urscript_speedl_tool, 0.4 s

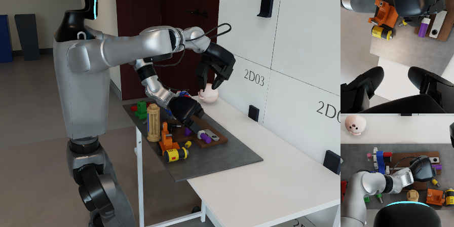R 115 293 859, -18 97 -15, 78 23 58, 33, tips -16 63 128, -16 105 125, -50 44 59. L 82 486 962, 42 88 22, 44 1 -90, 12, tips 7 73 121, 9 92 126, 46 41 54. Camera 514, 0 40 92, 100 -1 0

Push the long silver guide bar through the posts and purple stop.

speedl(in_tool([0.000, 0.000, 0.000, 0.00, 0.00, 0.00]), a=5) # right
rq_move(148) # right
set_thumb([0.000, 0.000, 0.000]) # right
set_index([0.000, 0.000, 0.000]) # right
set_middle([0.000, 0.000, 0.000]) # right
speedl(in_tool([-0.001, -0.003, 0.001, -0.05, 0.00, 0.09]), a=5) # left
rq_move(255) # left
set_thumb([0.000, 0.000, 0.000]) # left
set_index([0.000, 0.000, 0.000]) # left
set_middle([0.000, 0.000, 0.000]) # left
